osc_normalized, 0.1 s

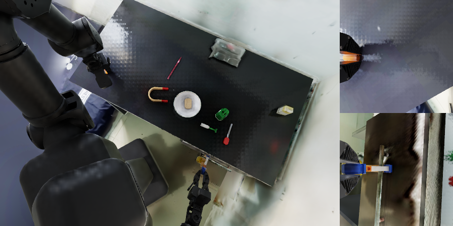R 316 -157 -110, 62 48 -62, 61 -79 0, 18. L 142 507 16, 1 17 -99, -100 6 0, 10. Camera 228 19 808, 11 19 -98, 87 -49 0

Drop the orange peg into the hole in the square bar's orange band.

[0.000, 0.000, 0.000, 0.000, 0.000, 0.000, 1.00, 0.002, 0.001, 0.009, 0.000, 0.000, 0.000, 1.00]
